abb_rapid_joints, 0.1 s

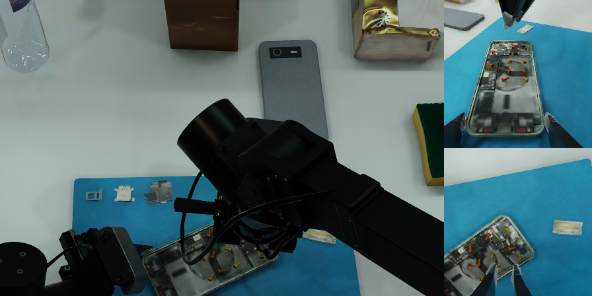R joints 41 114 86 -55 10 49, 323 -55 68, 21 -1 -98, -15 -99 -2, 16. L joints -27 106 21 57 32 20, 281 53 17, 41 -82 -41, -90 -44 -2, 73. Camera 3 0 860, 47 -2 -88, -1 -100 2
T_ROB_R: MoveAbsJ [40.6,113.6,85.6,-54.8,9.7,49.0], vmax, fine, tool0;
T_ROB_R: g_MoveTo 15.7;
T_ROB_L: MoveAbsJ [-27.3,106.3,21.5,56.8,32.5,19.7], vmax, fine, tool0;
T_ROB_L: g_MoveTo 73.1;

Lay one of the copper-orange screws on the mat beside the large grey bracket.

T_ROB_R: MoveAbsJ [40.3,119.5,93.8,-62.1,5.6,49.7], vmax, fine, tool0;
T_ROB_R: g_MoveTo 9.9;
T_ROB_L: MoveAbsJ [-27.2,107.5,21.1,57.7,34.2,20.0], vmax, fine, tool0;
T_ROB_L: g_MoveTo 60.8;
